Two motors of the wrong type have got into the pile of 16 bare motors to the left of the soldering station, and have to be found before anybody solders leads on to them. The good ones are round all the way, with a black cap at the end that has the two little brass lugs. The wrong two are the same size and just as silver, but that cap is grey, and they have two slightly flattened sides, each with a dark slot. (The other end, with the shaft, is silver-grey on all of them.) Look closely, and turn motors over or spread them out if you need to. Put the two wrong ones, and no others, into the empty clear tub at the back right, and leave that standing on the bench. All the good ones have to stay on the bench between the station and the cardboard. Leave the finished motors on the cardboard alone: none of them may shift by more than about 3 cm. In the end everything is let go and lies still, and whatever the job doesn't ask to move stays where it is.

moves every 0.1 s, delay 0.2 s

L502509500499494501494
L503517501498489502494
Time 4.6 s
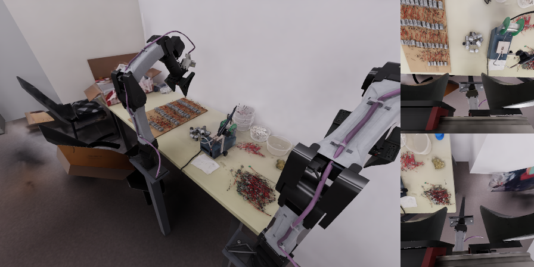C536 R607586339535586537572501430087 L476587460533587536574500432087

L504525501497482502489
L504526500497477502492
L503527499497474503488
L502525500498472502492
L503526501498471502489
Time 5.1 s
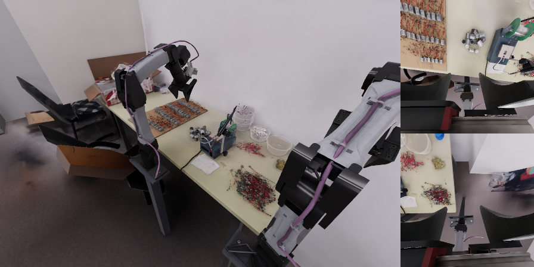C536 R607586339535586537572501430087 L478598461524591534583499444073

L503527502498470502493
L504529503497471502490
L505532504496471502494
L506533504496471501492
L506533503497471501495
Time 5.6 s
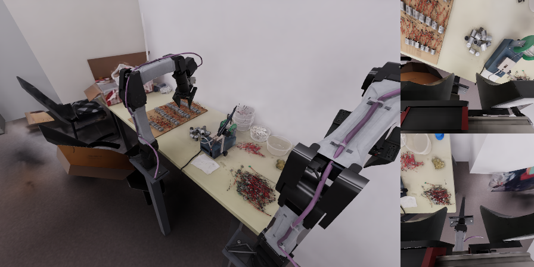C536 R607586339535586537572501430087 L480610460509594534596500473057

L506532503497471500494
L506532503497471500500
L507532503496472500500
L508533503496472500500
L508533503496472499500
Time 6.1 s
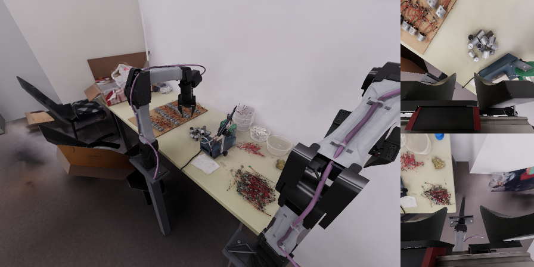C536 R607586339535586537572501430087 L482624461497596527600501507048

L508534502497472499500
L507531502497474499500
L506527501497477499500
L506522501498480498500
L504514501499486498500
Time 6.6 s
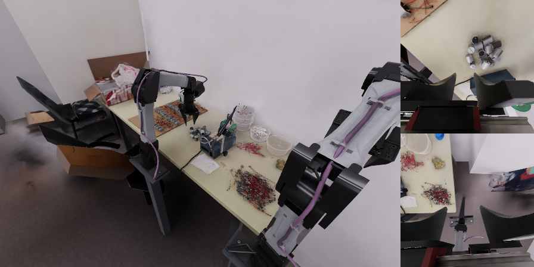C536 R607586339535586537572501430087 L485638461490598519592502539048

L504512501499488498500
L504512501498490498500
L504513500498490499500
L503512499498491499500
L503511499498491499500
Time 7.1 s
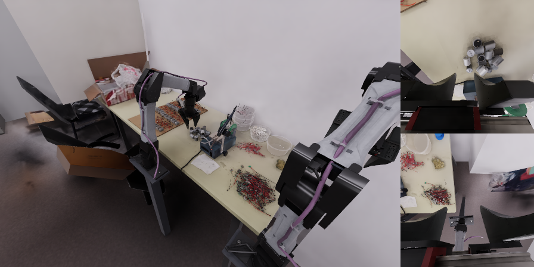C536 R607586339535586537572501430087 L487643461489598516585501553048

L503511500498492499500
L503511500498492499500
L502509500498494499500
L501505500499496499500
L501503500
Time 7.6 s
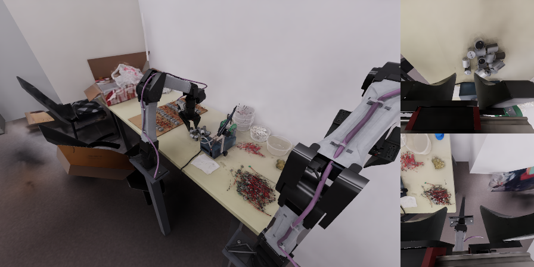C536 R607586339535586537572501430087 L488647461488598513580502560048

L500503500
L500502500
hold
hold
hold
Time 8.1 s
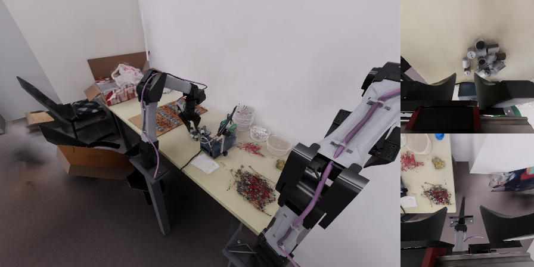C536 R607586339535586537572501430087 L488647461488599512579502562048

L498509499
L497515497500501500500
L495517495
L497514498
L499511500
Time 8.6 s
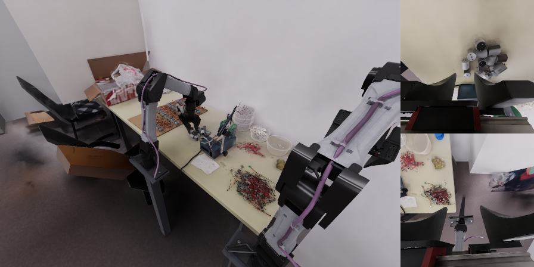C536 R607586339535586537572501430087 L488651460489599513578501562048

L500509502
L500509501
L500509501
L500509501
L500508501
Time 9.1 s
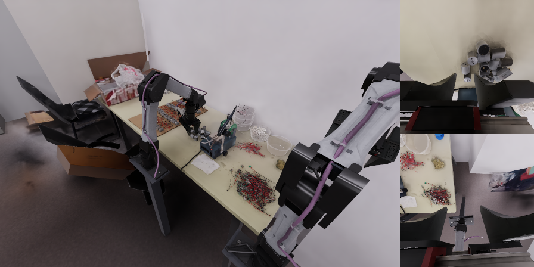C536 R607586339535586537572501430087 L488655461489599513578501562048

L499505501
L499502500
hold
hold
hold
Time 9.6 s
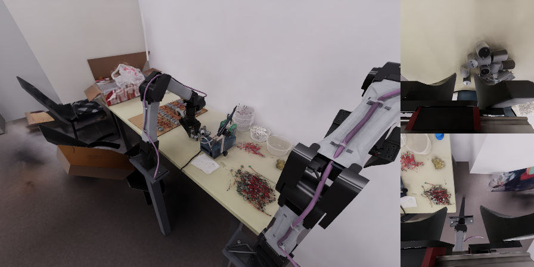C536 R607586339535586537572501430087 L488658461489599512578501562048

L499504499
L499507498
L499509497
L499509496
L500508497
L502505498
L503503501
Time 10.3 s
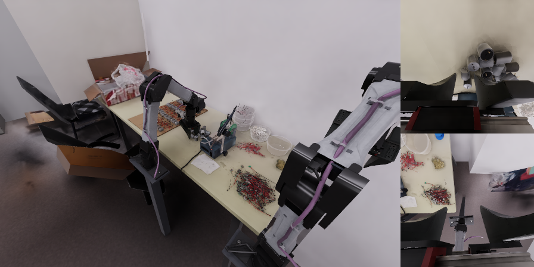C536 R607586339535586537572501430087 L488660460489599512578501562048

L503501501
L503500501
L504499501
L504499501
L503499501
L503499501
L504499501
L503499502
L503499502
L502499502500500500460
L502499502500500500460
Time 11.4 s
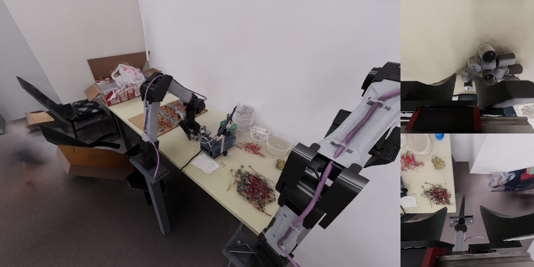C536 R607586339535586537572501430087 L488662460488599512578502562047

L501499501500500500472
L501499501501500500478
L501499501500500500478
L500499501500500500478
hold
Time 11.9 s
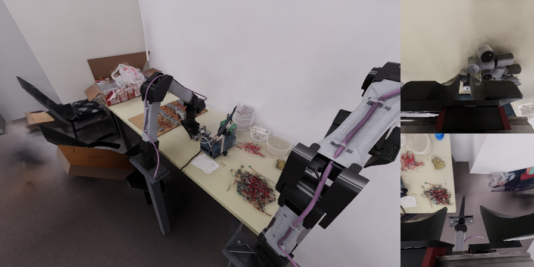C536 R607586339535586537572501430087 L488662461489599512578501562023

hold
L500492501
L500486501
L501474501
L502464502
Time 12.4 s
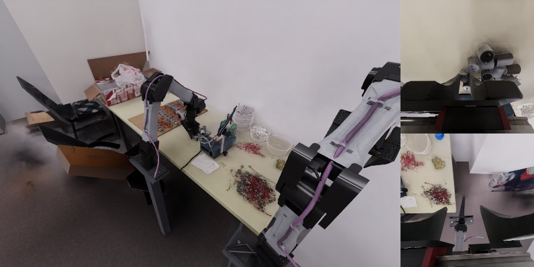C536 R607586339535586537572501430087 L488661460488599511578502562023

L503451504503500498490
L504440506505500496490
L505451507507500495490
L505469506507500495490
L501484502504500497490
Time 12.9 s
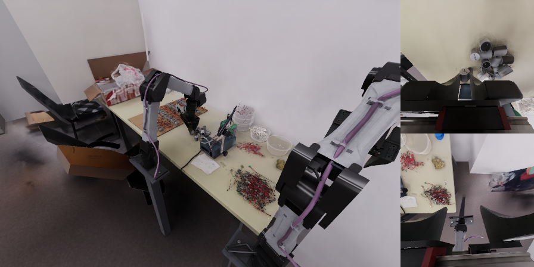C536 R607586339535586537572501430087 L488649460485599508578507562023

L499489500
L500489500
L500489500
L500489501503500498490
L501491501
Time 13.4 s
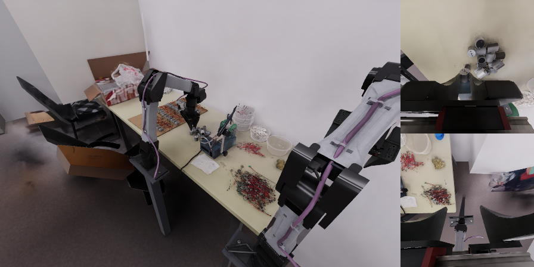C536 R607586339535586537572501430087 L488645461487599510578504562023

L500495501
L500499501
hold
hold
L498494490500506500490
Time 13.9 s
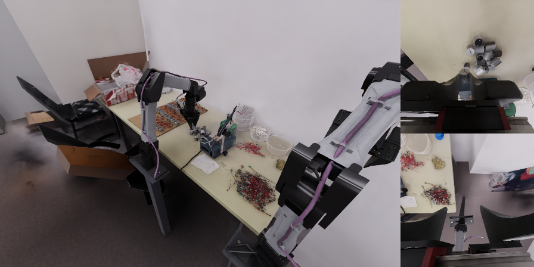C536 R607586339535586537572501430087 L488643461489599512578501562023

L495487480500512500490
L493479468499520500490
L489479460498524501490
L487483456496527502490
L486485455496528502490
L487485455495528502490
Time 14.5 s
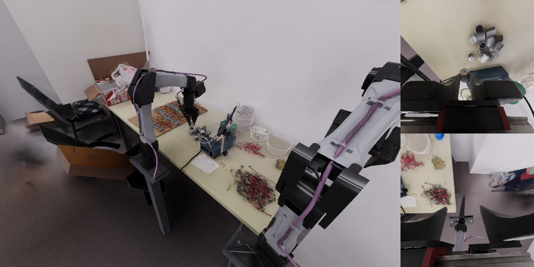C536 R607586339535586537572501430087 L487633453494598517588498548024

L488485454495529502490
L492487455495528502490
L495489456496527502490
L497496468496520502490
L502496469497519501490
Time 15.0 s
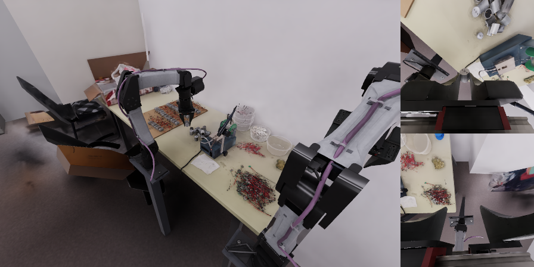C536 R607586339535586537572501430087 L483622436498598517599499514024

L505495465498520502490
L505496470498517502490
L510495471500516500490
L515494469501517500490
L514495472501515500490
